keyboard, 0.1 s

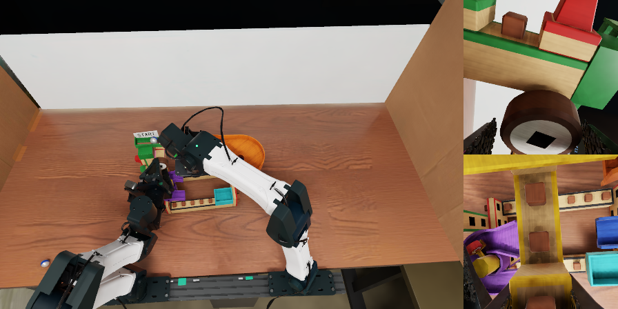R -119 734 455, -14 89 43, 99 10 12, 31. L -225 757 465, 1 -3 100, -24 -97 -3, 62. Camera 964, 0 83 56, 100 0 0

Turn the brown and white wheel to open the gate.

R> x31 L> r1 x1
